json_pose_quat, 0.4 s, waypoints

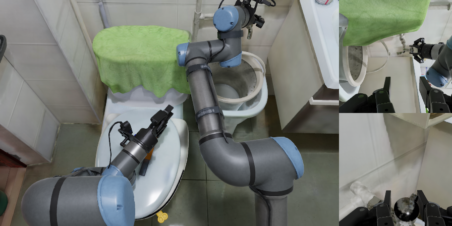R 968 -370 764, 66 -54 -53, -63 -77 0, 37. L 568 -38 680, 82 -58 0, -1 0 100, 40. Camera 113 -49 1523, 47 1 -88, 2 -100 0
{"right": {"position": [0.968, -0.370, 0.764], "rotation": [0.162, 0.824, -0.294, 0.456], "gripper": 0.037}, "left": {"position": [0.568, -0.038, 0.680], "rotation": [0.629, 0.627, 0.324, 0.327], "gripper": 0.040}}

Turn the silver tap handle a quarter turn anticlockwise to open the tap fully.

{"right": {"position": [0.970, -0.366, 0.766], "rotation": [0.095, 0.858, -0.171, 0.474]}, "left": {"position": [0.568, -0.037, 0.680]}}
